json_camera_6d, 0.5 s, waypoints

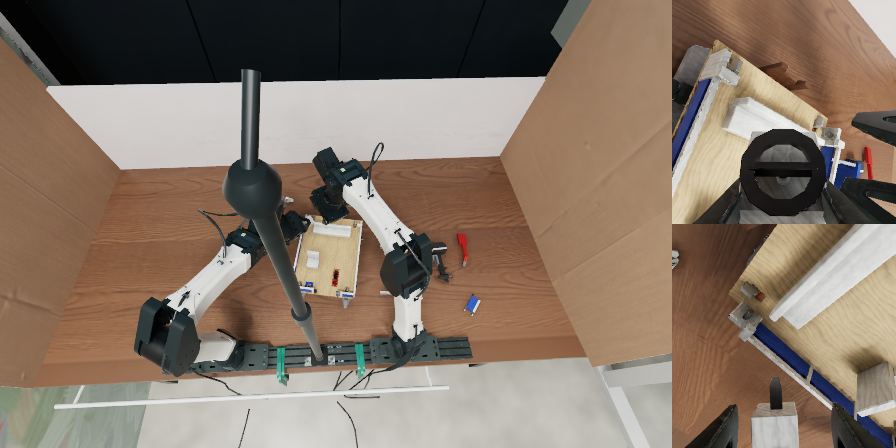R -42 -28 934, -32 36 87, 52 84 -16, 46. L -96 2 930, 50 -17 85, 69 -51 -51, 34. Camera 1010, 0 -52 -86
{"right": {"position": [-0.042, -0.028, 0.934], "rotation": [0.791, -0.404, 0.460, 0.520, 0.839, -0.157], "gripper": 0.046}, "left": {"position": [-0.096, 0.002, 0.930], "rotation": [-0.523, -0.841, 0.141, 0.691, -0.515, -0.507], "gripper": 0.034}}

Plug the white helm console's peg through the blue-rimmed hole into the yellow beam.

{"right": {"position": [0.000, -0.031, 0.910], "rotation": [0.696, -0.464, 0.548, 0.607, 0.788, -0.105], "gripper": 0.046}, "left": {"position": [-0.096, 0.009, 0.917], "rotation": [-0.454, -0.878, 0.153, 0.762, -0.472, -0.444], "gripper": 0.000}}
